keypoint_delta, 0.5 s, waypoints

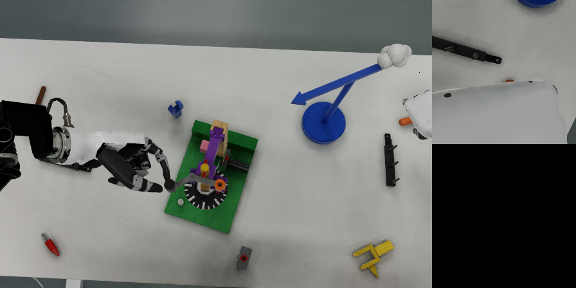R 418 893 326, -8 99 10, -24 -12 96, 29, tips -42 129 184, -42 177 195, -48 131 147, -67 136 137, -87 143 129. L -83 696 151, 83 18 -53, 30 65 70, 23, tips 18 112 196, 17 170 199, 28 130 154, 49 134 148, 71 139 144. Camera 956, 0 96 30, 100 0 0

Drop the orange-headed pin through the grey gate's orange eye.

R496519536513495462506508476t500501500i500499500 L501500502497497494499503500t500501500i500500500m500500500
